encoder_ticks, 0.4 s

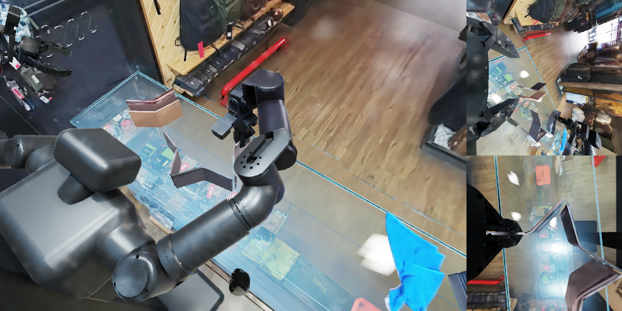R joints 67 -161 -66 -65 -14 -49 77, 492 -64 89, 0 1 -100, -1 100 1, 5. L joints 41 55 96 -118 24 65 -95, 269 539 255, 68 -42 -60, -51 -86 2, 103. Camera 48 -411 890, 40 35 -84, 66 -75 0
2805,216,1299,1306,1893,1485,2929,5,2518,2676,3145,701,2323,2787,972,103

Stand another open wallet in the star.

2816,215,1301,1290,1909,1506,2912,26,2518,2676,3145,701,2323,2787,972,103
